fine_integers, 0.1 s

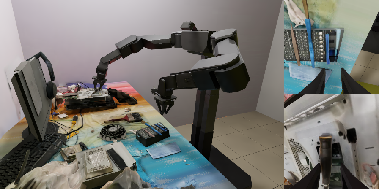R 595 -414 116, 27 -14 -95, -88 38 -30, 32. L 319 178 137, 3 -8 -100, -96 -27 -1, 25. Camera 719 936 548, -32 -88 -34, -94 34 0
59520,-41400,11571,-16260,24751,-3983,3180,31947,17817,13719,24608,-18764,1128,2453

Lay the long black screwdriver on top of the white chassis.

58831,-41546,16111,-15957,24620,-3963,3355,31913,17572,13709,24598,-18780,1129,2600
